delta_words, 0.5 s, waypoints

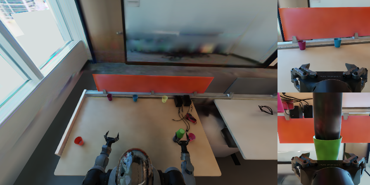R 451 1107 468, 0 -14 99, -100 0 0, 101. L -225 1131 481, 14 27 95, 99 2 -15, 102. Camera 1307, 2 74 67, 100 -3 0

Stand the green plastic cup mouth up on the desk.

R right 1 down 3 tipaway 0 close 16
